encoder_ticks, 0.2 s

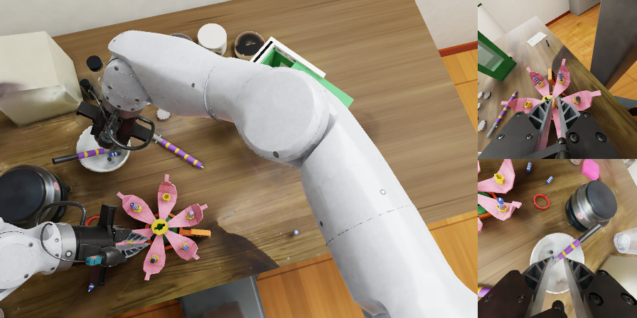R joints -9 -95 -36 -41 31 -28 45, 452 134 97, -13 49 -86, 53 77 35, 17. L joints 12 -20 34 -115 -13 -12 -28, 239 102 102, -6 -69 -72, -87 39 -30, 8. Camera 142 -34 870, 26 -11 -96, -27 -96 4
1941,972,1642,1578,2402,1729,2558,17,2181,1822,2438,745,1902,1908,1733,8

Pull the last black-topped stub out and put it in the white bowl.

1979,1051,1640,1417,2396,1783,2505,17,2167,1830,2441,731,1916,1884,1685,14
